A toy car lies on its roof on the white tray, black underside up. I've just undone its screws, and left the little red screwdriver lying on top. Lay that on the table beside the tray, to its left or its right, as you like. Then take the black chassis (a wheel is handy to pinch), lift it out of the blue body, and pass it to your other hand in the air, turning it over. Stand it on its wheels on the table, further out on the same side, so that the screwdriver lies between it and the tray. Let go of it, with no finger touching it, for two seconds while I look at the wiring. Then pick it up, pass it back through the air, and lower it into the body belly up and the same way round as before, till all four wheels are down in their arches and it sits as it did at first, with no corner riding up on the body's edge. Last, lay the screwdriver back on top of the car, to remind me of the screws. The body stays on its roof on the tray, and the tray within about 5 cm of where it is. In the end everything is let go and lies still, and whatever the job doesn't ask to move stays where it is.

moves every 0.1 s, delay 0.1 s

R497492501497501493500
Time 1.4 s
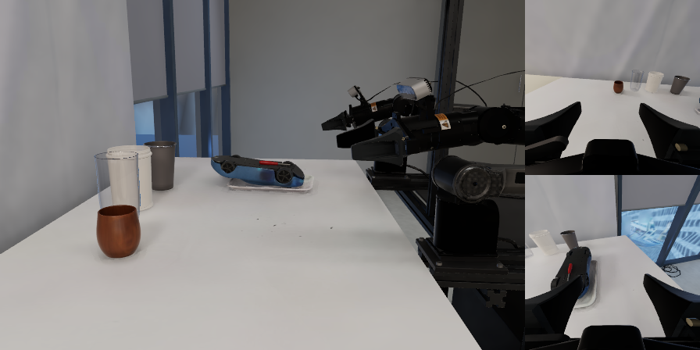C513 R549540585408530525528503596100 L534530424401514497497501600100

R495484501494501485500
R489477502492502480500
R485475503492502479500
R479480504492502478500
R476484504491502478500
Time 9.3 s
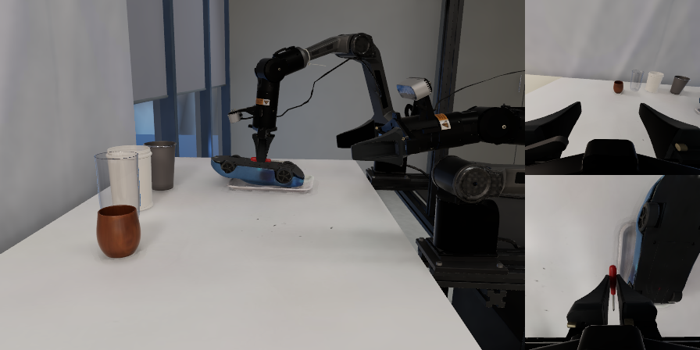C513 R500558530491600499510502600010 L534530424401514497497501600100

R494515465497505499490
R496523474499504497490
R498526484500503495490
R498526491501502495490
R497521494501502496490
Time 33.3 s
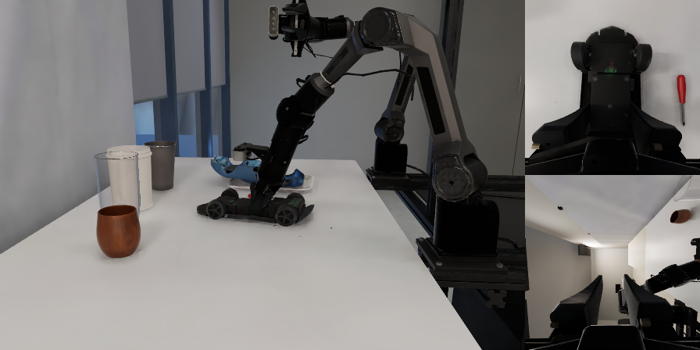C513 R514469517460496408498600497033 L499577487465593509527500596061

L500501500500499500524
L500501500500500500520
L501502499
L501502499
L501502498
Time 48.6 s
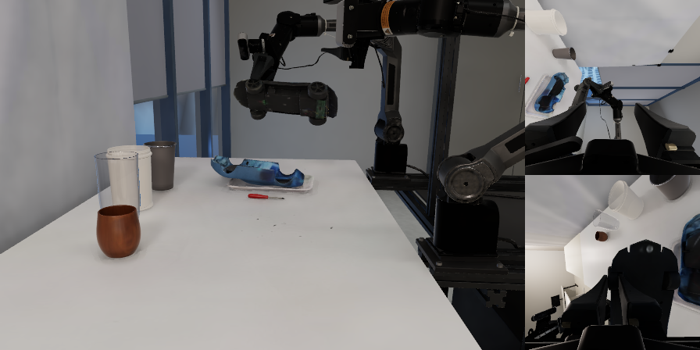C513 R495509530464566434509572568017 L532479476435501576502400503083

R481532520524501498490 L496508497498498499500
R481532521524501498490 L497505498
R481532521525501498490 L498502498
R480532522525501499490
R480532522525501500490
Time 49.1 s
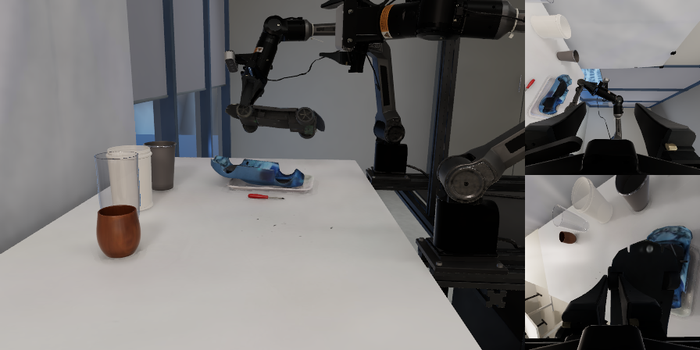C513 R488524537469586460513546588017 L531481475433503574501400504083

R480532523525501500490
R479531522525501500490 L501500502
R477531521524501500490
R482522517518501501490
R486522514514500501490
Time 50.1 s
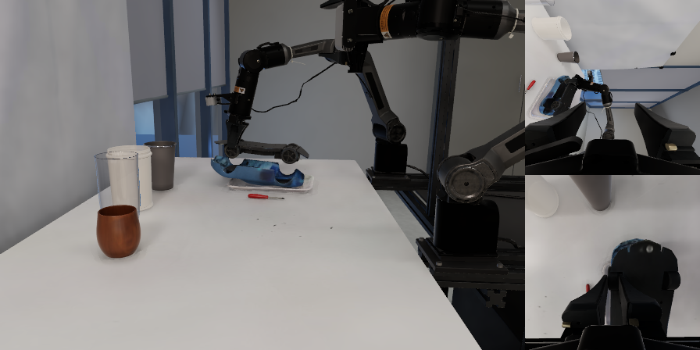C513 R480551546477597499515504599017 L531481474433503574501400505083

R493508504502499503490
R495509504503499502490
R496508504503499502490
R496506504502499502490
R495506504502499502490
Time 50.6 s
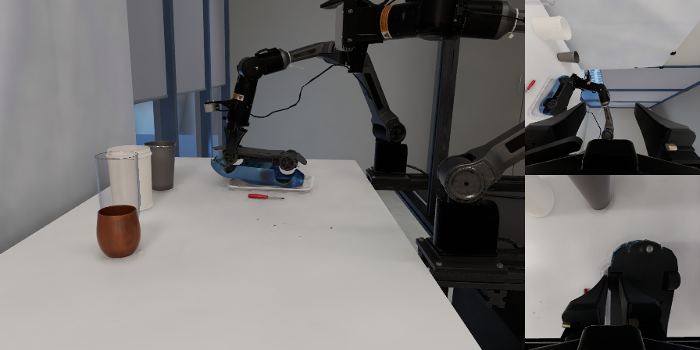C513 R479556547476597500515504599017 L531481475433503574501400505083

R495506504502499502490
R496505503502499502490
R497502504502499502490
R497499504502499502490
R497497504502499502490
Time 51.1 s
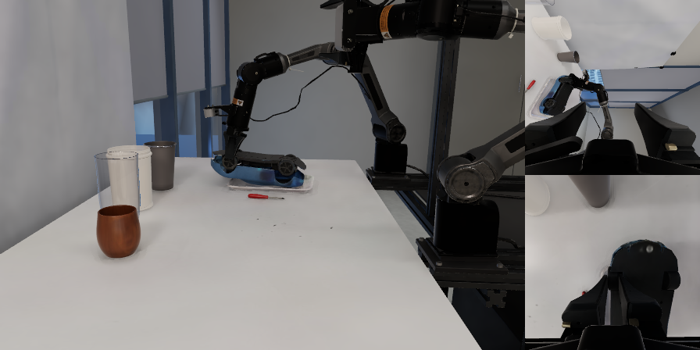C513 R478559546476597500515504599017 L531481475433503574501400505083

R497496503502499502490
R497497504502499502490
R497497503502499502490
R498497502
R499497501
R500498500
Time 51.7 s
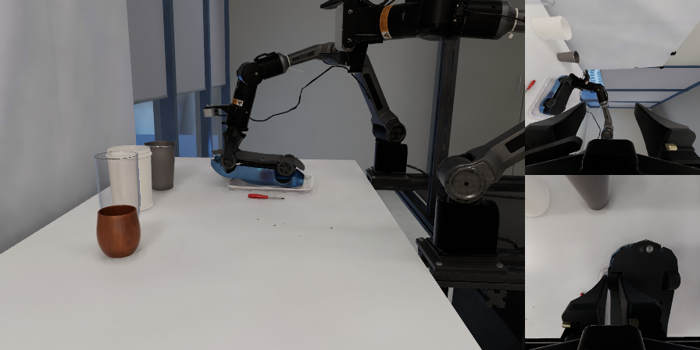C513 R478559547475597501514502599017 L531481475433503574501400505083

R500498500
R500498500
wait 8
R500503499
R499506499500500501490
R499506499
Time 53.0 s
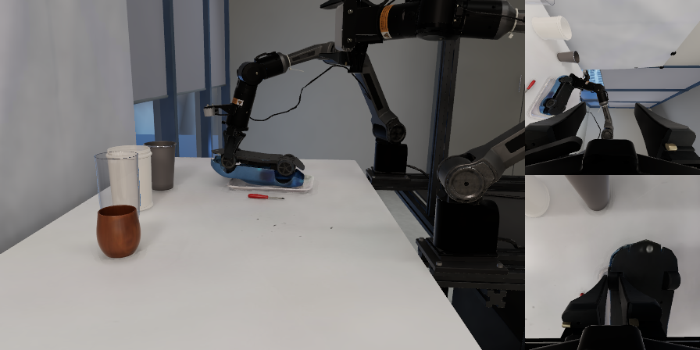C513 R478559547475597501514502599017 L531481475433503574501400505083

R498507500
R498508500
R499507500
R499509500
R499511500
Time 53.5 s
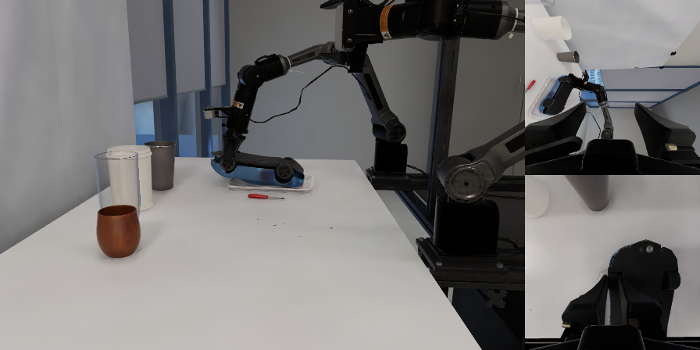C513 R477560548473596501514503599017 L531481475433503574501400505083

R499511500
R499513500
R499515500
R499514500
R500512500
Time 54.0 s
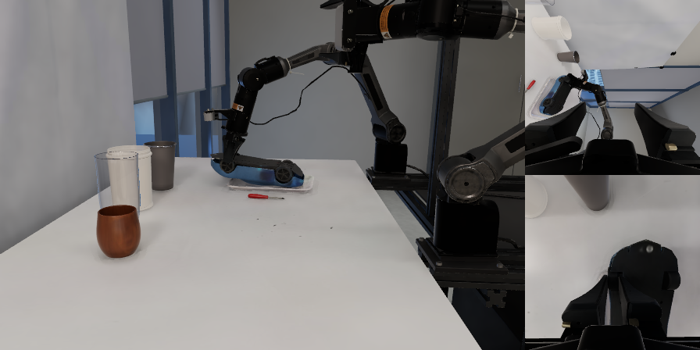C513 R477562547472596501514503599017 L531481475433503574501400505083

R500509500
R500508500
R500507500
R500507501
R500506500
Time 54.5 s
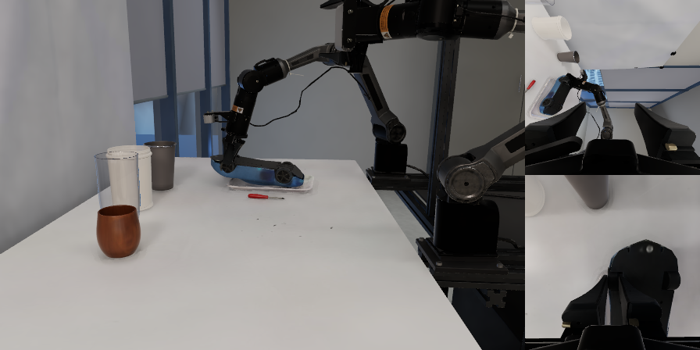C513 R477563547473596501514503599017 L531481475433503574501400505083

R500506500
R500505500
R500505500
R500500500
hold
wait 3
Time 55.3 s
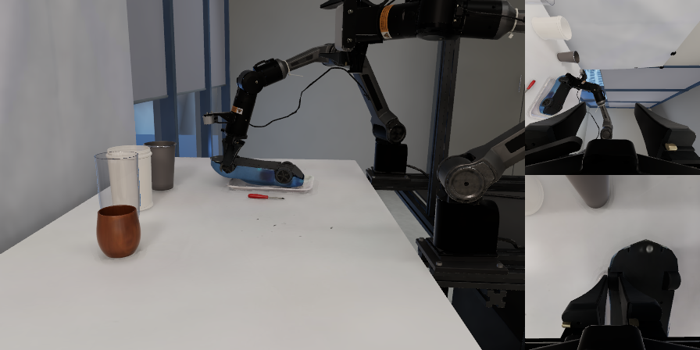C513 R477564547473596502514502599017 L531481475433503574501400505083

R501499500
R503499501
R503499501
R502499501
R502499501
R502499501
R502499501500500501514
R503499501500500501506
R502499501
R500496500
R499495500
R499496500
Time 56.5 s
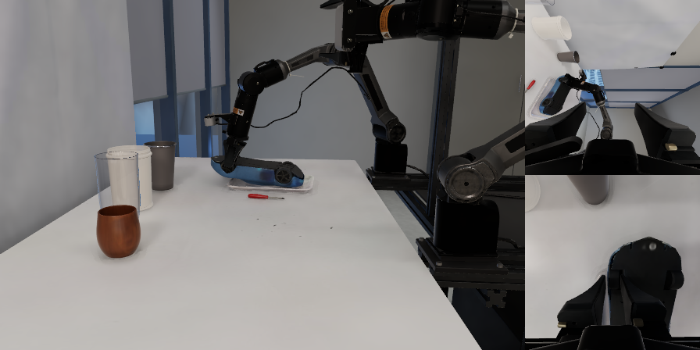C513 R477564547474596502514502599023 L531481475433503574501400505083

R499498500
R503488500
R507478500
R514472493500500497500
R520472486500500495500
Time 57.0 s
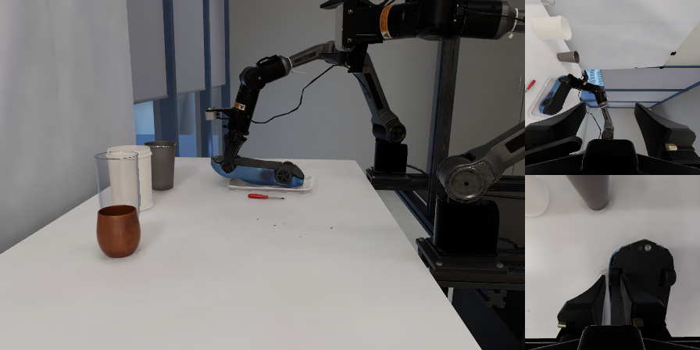C513 R478560548472596501514503599023 L531481475433503574501400505083

R524483474500500492500
R526493465499501491500
R527500462499501490500
R527503461497501492500
R527506461496501493500
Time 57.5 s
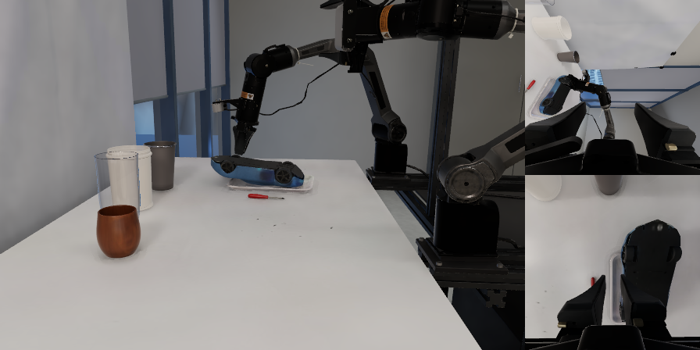C513 R487554537480598502513501599023 L531481475433503574501400505083

R526507462495501495500
R526517466497501493500
R522523471498501492500
R517525476499502492500
R512522484499502493500
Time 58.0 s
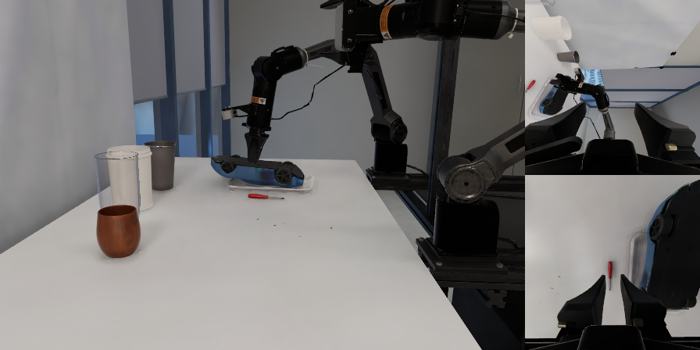C513 R495557523486599498513504599023 L531481475433503574501400505083

R508523491500501493537
R505523495501501493537
R504523497502501493524
R503520497502501494505
R503516497501501495500
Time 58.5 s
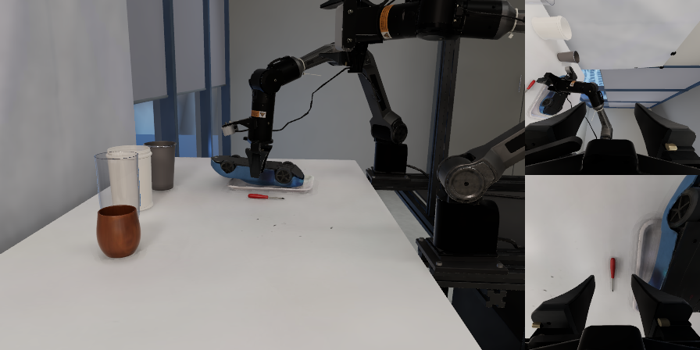C513 R497565521492600499515502599059 L531481475433503574501400505083

R502513497501500496500
R502513497501500496500
R502513496501500496500
R503513497501501495500
R503510497500501496500
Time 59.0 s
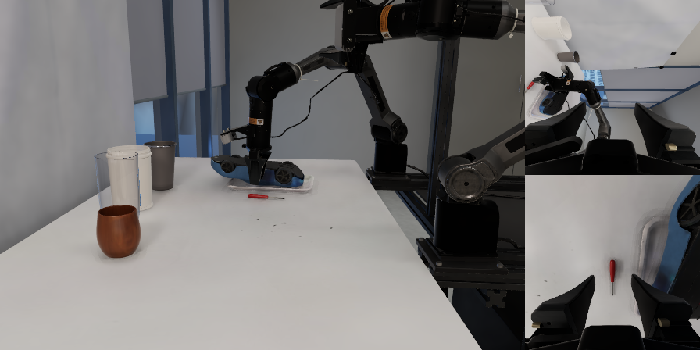C513 R497569521495600501515500599059 L531481475433503574501400505083

R504507497500501496500
R504505498500500497500
R504504498
R504504498
R504504497
R503504498
R502502499
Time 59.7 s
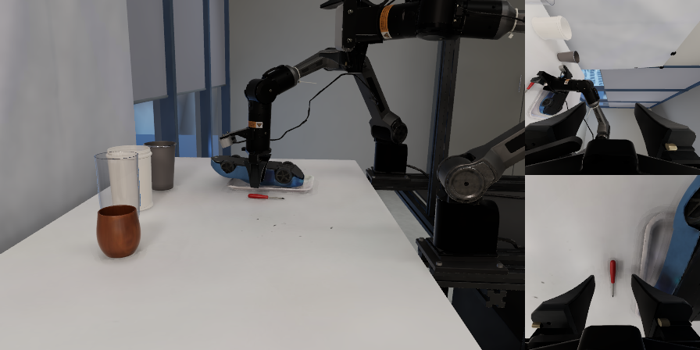C513 R497571520497600501515499599059 L531481475433503574501400505083

hold
hold
hold
hold
R499507500500501500469
